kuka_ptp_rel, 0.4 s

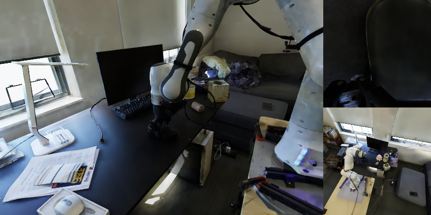R joints -8 34 11 -125 -12 159 16, 544 42 22, 0 2 -100, 6 100 2, 68. Camera 154 625 504, 50 -75 -44, -85 -53 -5

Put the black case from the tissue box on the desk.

PTP_REL {A1 -0.01, A2 -0.14, A3 0.03, A4 -0.10, A5 0.11, A6 -0.04, A7 -0.10}
GRIP(28.5)
